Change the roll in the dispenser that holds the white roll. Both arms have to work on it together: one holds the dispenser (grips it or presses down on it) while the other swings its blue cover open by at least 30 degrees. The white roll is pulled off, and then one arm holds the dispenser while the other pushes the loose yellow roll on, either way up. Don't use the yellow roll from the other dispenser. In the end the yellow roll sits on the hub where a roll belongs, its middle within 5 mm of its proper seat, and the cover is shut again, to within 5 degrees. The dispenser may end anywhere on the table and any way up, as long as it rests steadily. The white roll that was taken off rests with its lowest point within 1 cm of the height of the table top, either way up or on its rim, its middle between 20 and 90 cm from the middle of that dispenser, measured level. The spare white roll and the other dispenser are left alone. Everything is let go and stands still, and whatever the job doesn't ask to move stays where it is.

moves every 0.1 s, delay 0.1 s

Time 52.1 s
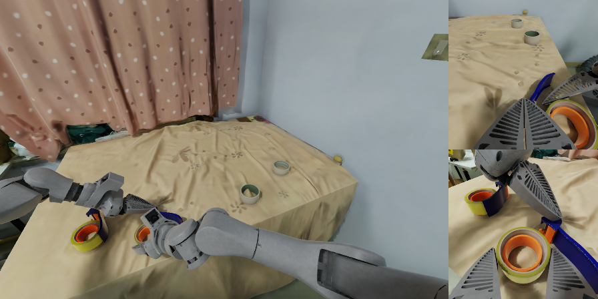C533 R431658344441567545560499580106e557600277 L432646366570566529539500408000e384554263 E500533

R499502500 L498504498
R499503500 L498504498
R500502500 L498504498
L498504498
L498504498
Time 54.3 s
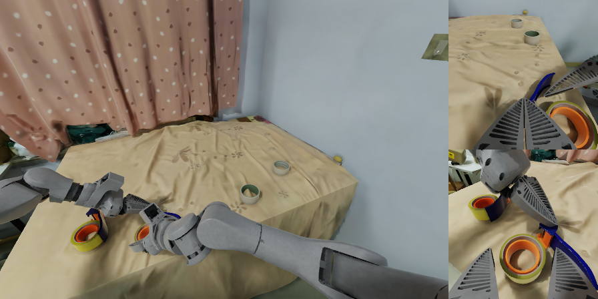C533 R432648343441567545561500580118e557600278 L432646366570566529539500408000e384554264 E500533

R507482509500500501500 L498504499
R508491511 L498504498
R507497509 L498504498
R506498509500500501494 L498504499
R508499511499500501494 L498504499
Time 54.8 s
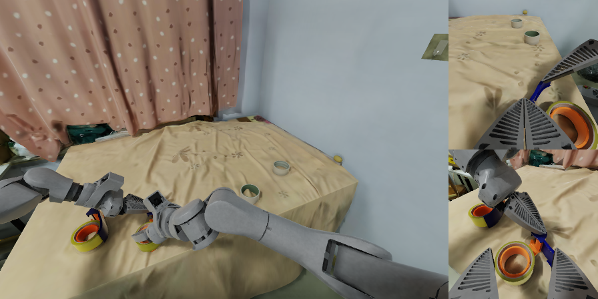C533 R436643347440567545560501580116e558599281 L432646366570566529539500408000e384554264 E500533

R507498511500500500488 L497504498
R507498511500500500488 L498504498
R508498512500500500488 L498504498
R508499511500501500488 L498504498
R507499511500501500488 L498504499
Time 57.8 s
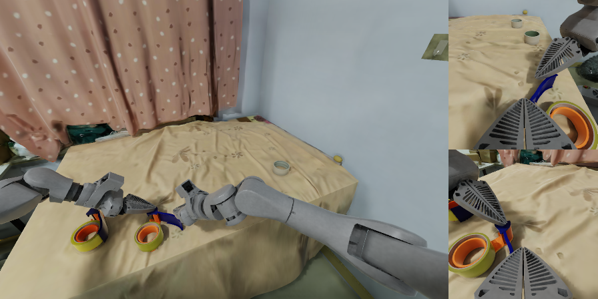C533 R452649363440566546561501579000e573596285 L432646366569566529539500408000e384554264 E500533

R499503482 L498504498
R498503482 L498504498
R497503482 L498504499
R496503482 L498504499
R495502482 L498504498
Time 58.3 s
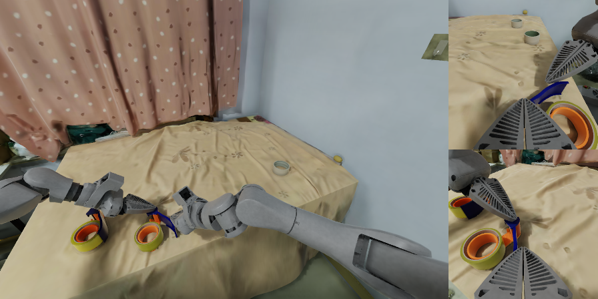C533 R451649356440566546561500579000e573598281 L432646366569566529539500408000e384554264 E500533

R494502483 L498504498
R493502483 L498504498
R491502484 L498504498
R490502484 L498504498
R490501486 L498504498
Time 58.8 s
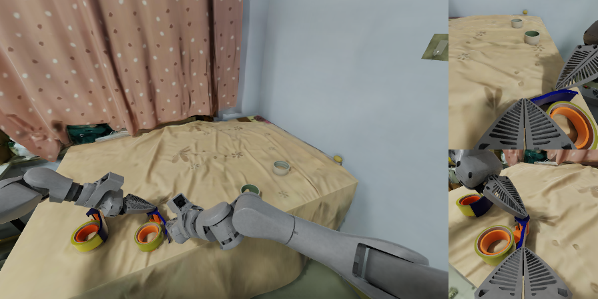C533 R448649349440566546561501579000e571600279 L432646366569566529539500408000e384554264 E500533

R490501487 L498504498
R491501489 L498504498
R492501491 L498504498
R495501495 L498504498
R497501496 L498504498
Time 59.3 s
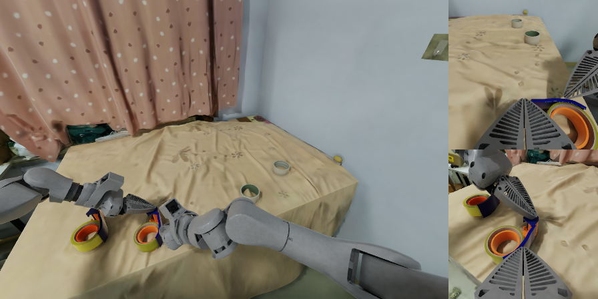C533 R445649346440566546561501579000e569601277 L432646366569566529539500408000e384554264 E500533

R498501497 L498504498
R499502498 L498504498
R505493497 L498504498
R511485496 L498504498
R520473494 L498504498
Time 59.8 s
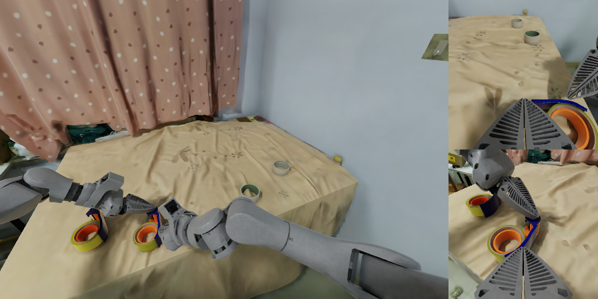C533 R446646344440566545561501579000e570601277 L432646366569566529539500408000e384554264 E500533

R527468489 L498504498
R529465485 L498504498
R530465484 L498504498
R523473488 L498504498
R516482492e516492510 L498504498
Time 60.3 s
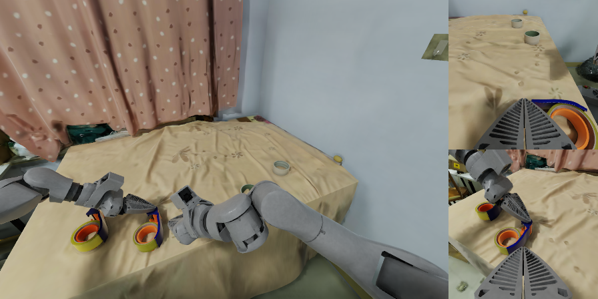C533 R459629338440566545561501579000e576600276 L432646366569566529539500408000e384554264 E500533

R508492496e513492511 L498504498
R505494505 L498504498
R501498503 L498504498
R500498501 L498504498
R499498501 L498504498
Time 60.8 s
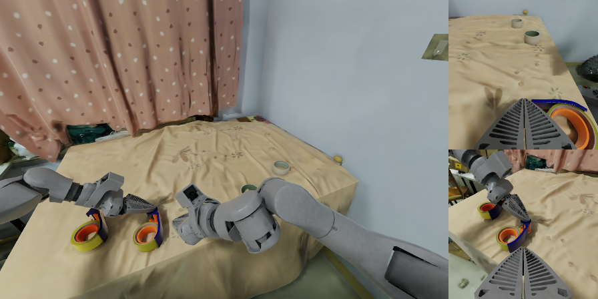C533 R461627337440566545561501579000e579599278 L432646366569566529539500408000e384554263 E500533

R499498501 L498504498
L498504498
L498504498
L498504498
L496498497
L493492496
L484480493
L478470490
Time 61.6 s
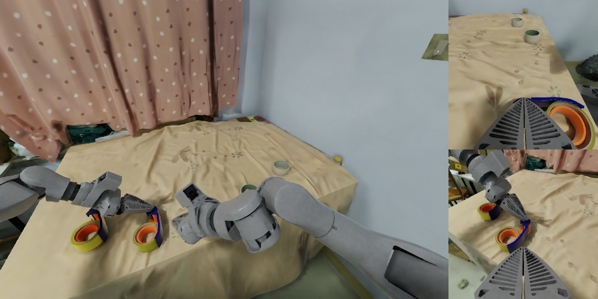C533 R461627337440566545561501579000e579599278 L428642365569566529539500408000e383551262 E500533

L472467487
L470467485
L476475488
L482483492
L491492496
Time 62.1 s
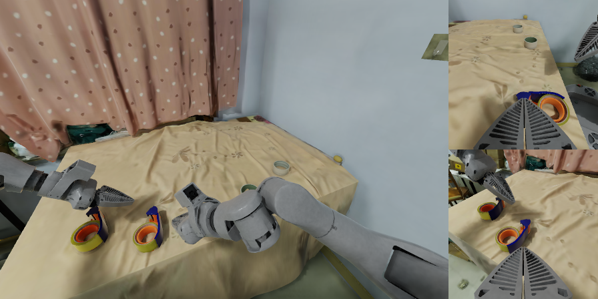C533 R461627337440566545561501579000e579599278 L416628359569567529539499408000e381541258 E500533

L497496499
L501498500
L501498500
L501498500
L502498501
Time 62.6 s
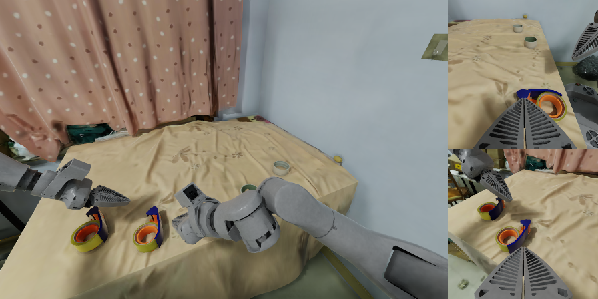C533 R461627337440566545561501579000e579599278 L415627359569567529539499408000e381540258 E500533

hold
hold
hold
hold
hold
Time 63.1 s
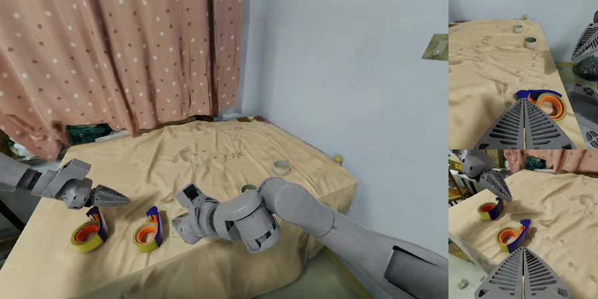C533 R461627337440566545561501579000e579599278 L415627359569567529539499408000e381540258 E500533

hold
hold
hold
hold
hold
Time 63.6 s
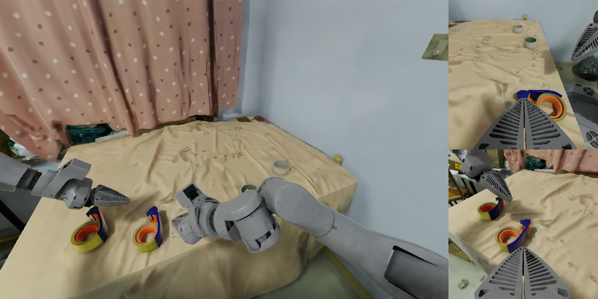C533 R461627337440566545561501579000e579599278 L415627359569567529539499408000e381540258 E500533

hold
hold
hold
hold
hold
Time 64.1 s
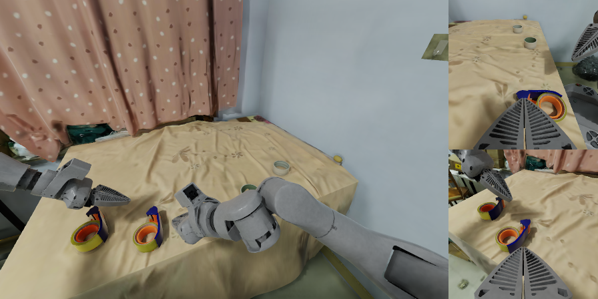C533 R461627337440566545561501579000e579599278 L415627359569567529539499408000e381540258 E500533

done
